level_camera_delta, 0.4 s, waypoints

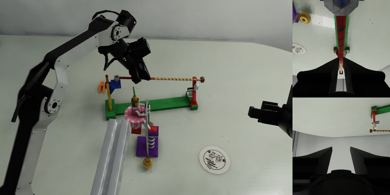R 320 441 357, 19 58 79, -97 0 23, 40. L 5 543 580, 56 82 8, -15 0 99, 8. Camera 708, 0 75 67, 100 0 0

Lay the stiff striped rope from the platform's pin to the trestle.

R500500500500500500501 L500506499499499501492
